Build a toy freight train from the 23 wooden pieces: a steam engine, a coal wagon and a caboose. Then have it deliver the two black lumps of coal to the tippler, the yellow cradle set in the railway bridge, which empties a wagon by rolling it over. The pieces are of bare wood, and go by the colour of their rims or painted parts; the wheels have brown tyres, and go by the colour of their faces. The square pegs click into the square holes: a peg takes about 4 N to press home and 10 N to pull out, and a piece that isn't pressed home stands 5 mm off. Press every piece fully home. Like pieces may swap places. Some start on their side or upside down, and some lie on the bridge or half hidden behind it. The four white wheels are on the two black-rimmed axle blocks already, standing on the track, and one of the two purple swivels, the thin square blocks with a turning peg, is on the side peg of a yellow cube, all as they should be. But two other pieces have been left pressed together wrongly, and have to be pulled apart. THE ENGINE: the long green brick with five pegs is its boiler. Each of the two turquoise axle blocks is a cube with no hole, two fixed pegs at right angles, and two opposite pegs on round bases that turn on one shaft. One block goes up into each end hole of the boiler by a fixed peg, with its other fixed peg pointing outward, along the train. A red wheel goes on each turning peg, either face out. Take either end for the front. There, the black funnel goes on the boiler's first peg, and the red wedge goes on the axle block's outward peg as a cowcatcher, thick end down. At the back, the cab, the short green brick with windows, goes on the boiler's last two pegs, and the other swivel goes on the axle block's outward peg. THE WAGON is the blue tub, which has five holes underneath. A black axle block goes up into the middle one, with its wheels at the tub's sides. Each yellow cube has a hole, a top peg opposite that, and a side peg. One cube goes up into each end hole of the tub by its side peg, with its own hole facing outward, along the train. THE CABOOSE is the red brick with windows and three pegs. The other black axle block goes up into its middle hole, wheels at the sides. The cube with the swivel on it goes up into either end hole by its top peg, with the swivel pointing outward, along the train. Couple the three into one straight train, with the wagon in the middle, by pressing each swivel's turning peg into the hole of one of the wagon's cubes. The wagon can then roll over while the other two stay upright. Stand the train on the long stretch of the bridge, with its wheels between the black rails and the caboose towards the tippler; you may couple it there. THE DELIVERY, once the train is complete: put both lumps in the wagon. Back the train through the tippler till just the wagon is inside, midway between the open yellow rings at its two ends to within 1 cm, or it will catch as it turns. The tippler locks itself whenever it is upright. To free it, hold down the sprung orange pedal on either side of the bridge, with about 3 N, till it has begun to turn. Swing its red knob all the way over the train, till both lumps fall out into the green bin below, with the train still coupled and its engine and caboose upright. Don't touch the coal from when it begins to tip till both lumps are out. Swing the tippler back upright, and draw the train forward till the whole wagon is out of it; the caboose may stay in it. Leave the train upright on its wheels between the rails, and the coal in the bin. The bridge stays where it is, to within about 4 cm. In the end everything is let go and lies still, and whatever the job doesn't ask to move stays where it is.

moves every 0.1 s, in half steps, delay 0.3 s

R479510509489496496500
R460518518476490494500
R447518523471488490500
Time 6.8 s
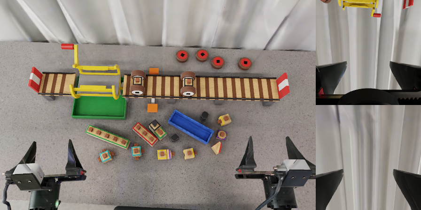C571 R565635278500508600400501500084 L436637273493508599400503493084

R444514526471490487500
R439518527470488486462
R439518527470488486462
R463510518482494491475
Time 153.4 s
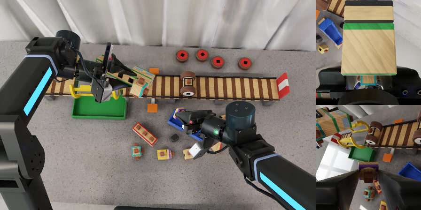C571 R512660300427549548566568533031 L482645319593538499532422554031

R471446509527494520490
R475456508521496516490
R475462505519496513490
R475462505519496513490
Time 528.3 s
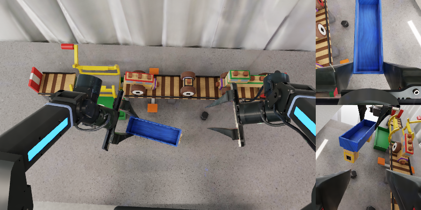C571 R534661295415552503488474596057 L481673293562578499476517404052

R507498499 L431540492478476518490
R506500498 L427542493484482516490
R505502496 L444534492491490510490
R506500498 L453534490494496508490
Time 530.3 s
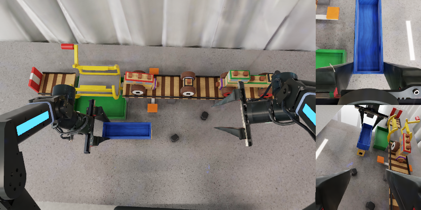C571 R537658295415552503488474596057 L458691293553585499501498400052

L492506491495500504490
L496504493
L496502495
hold
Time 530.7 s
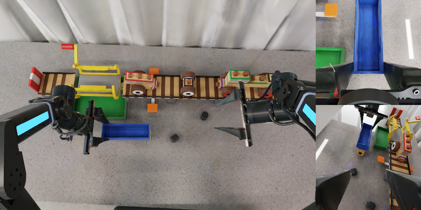C571 R537659295415552503488474596057 L457691292552585498501497400052

hold
hold
hold
hold
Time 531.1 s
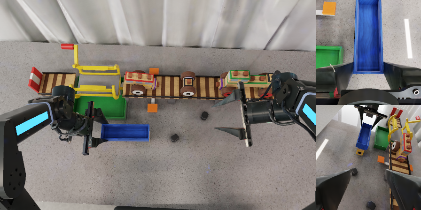C571 R537659295415552503488475596057 L457692291551586497501496400052

L500508500506500501490
L500516500507500499490
L500518503510498500490
L501512507510498500490
L502510506
L502510506
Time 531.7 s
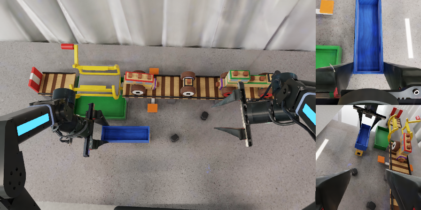C571 R537659295415552503488475596057 L457693290551586497501497400052

L501510504
L503508503
L503508503
L500506503
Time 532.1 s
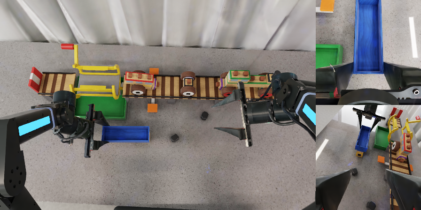C571 R537659295415552503488475596057 L456696291551586501501500400052

L500504503
L498504501
L498504501
L498504501
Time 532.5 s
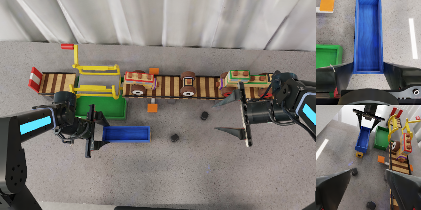C571 R537659295415552503488475596057 L457697291552585501501500400052

L498504501
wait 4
L499504498498500501516
L499502498498500501516
L499502498498500501514
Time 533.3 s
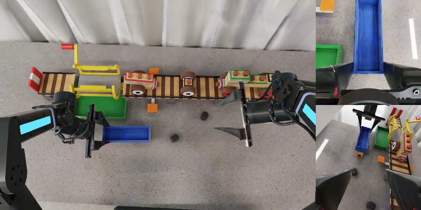C571 R537659295415552503488475596057 L457697291552585501502500400052

hold
R496502508506492492500 L497494500
R493506516511484485500 L494488499
R491508523516478479500 L493486501
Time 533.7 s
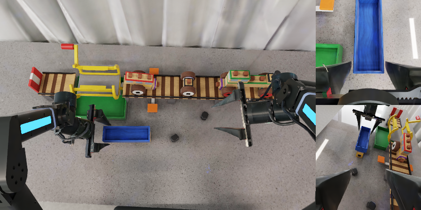C571 R537659295415552503488475596057 L457697291552586501502501400066

R491510523518478477500 L493486504
R490510526521476475500 L494490505
R489510527522474474500 L494490505
R489510530521474472500 L494490505
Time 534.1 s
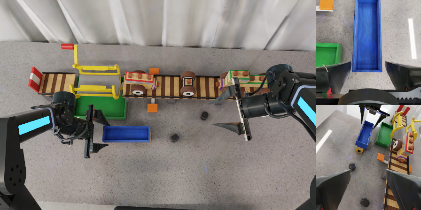C571 R536660299420560499476470592057 L456696290552586500502499400066

R492512530521474472500 L495490504
R492512530523472471470 L495490504
R492512530524472472470 L495492504
R490512532524472472481 L495492504
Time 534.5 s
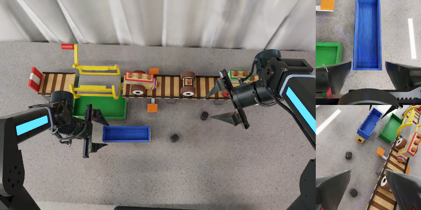C571 R535661303429571496459464584057 L455695290552586500502499400066

R491512533524474472500 L495490504
R491510533524474472500 L494490505
R491510536524472472500 L494490505
R492510538524472472500 L497492505
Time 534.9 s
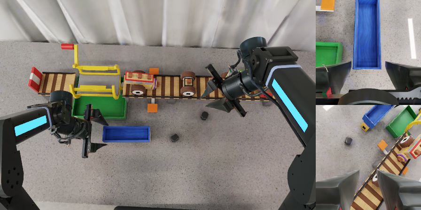C571 R532663310445584495437462568028 L455695290552586500502499400066

R491512536523472471500 L497492505
R491510536523474471500 L495490504
R489510537524472472500 L495490504
R491508539527472473500 L495490504
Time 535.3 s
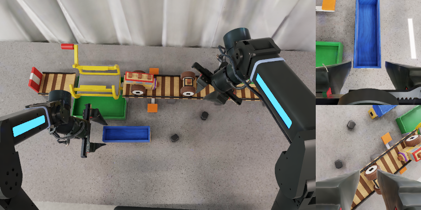C571 R531665316461592499420467550028 L454694290552586500502499400066

R492508540527472473500 L495492504
R492506543527474473500 L494490505
R492506543525476474500 L494490505
R492506540524476475500 L494488505
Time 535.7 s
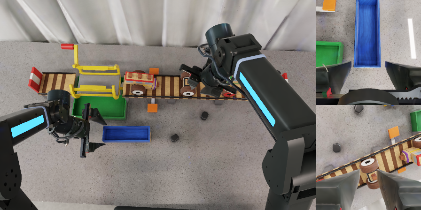C571 R529667320475597504409475533028 L454693290552586500502499400066

R491506539522478476500 L495488504
R491506536520480481500 L493488504
R493506532517484483500 L493488504
R495504525514490488500 L494490505
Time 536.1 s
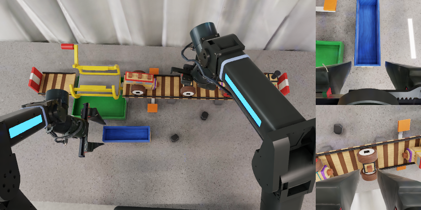C571 R527668327490598515402488513028 L453692290552586500502499400066

R497506521511494494500 L495488504
R497508518507496496500 L495488504
R497512518507498496500 L493486504
R497514518507498496500 L493486504
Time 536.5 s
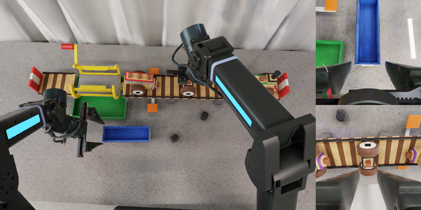C571 R526670330497598522400497503028 L452691290552586500502499400066

R496510517507498496500 L493488504
R496506514506498498500 L495492504
R496502511 L498494504
R498500510 L498494504
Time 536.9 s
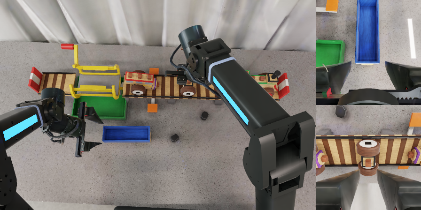C571 R526672332499597524400499502028 L452689290552586500502499400066

R498500510 L498494504
R498500510 L498496504
R498500507
R498500504
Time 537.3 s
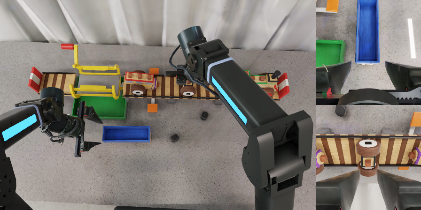C571 R526673332499597524400499501028 L451689290552586500502499400066

hold
hold
hold
R499514506500502497500
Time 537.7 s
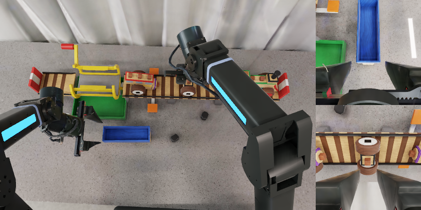C571 R525673333500597526400499501028 L451688291552586501502500400066

R498526510501502494500
R498528507501504494500
R499522506
R501516507
R501516507
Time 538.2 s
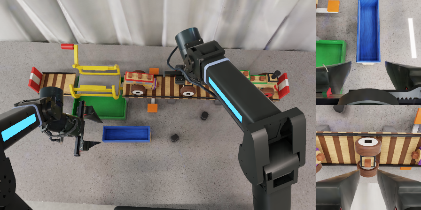C571 R525675334501597526400501501028 L451688291552586501502500400066

R502516506
R504512505
R502510506
R502512506
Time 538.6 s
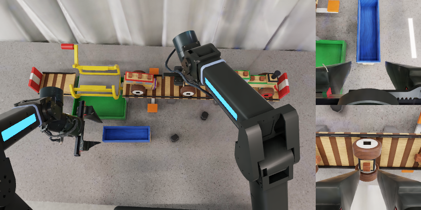C571 R525679335503596526400503501028 L451688291552586501502500400066

R503512503
R503506503
hold
R503500500499502498472
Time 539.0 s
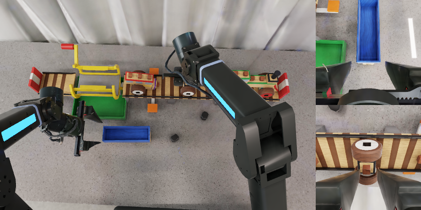C571 R525681336503596526400503501028 L451688291552586501502500400066

R503500500499502498472
R503500497497502500485
R502500499498502501488
R502500499498502501488
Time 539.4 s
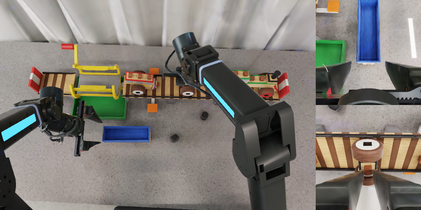C571 R525682336503596526400503501014 L451688291552586501502500400066

R500500500500500500488
R499500498
hold
hold
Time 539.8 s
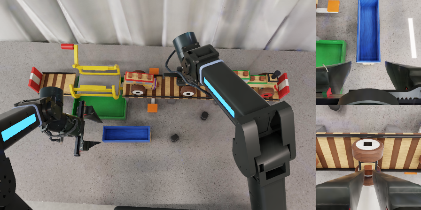C571 R525682336504597526400503502013 L451688291552586501502500400066

hold
R499480498 L512482508509502492500
R499460498498500501490 L526462515520502483500
R495446497496502508490 L538448521529502476500
R491438495496504514490 L542446522529502473500
R487446490492506522490 L540446524529502473480
R484454484486508527490 L542444522529502473480
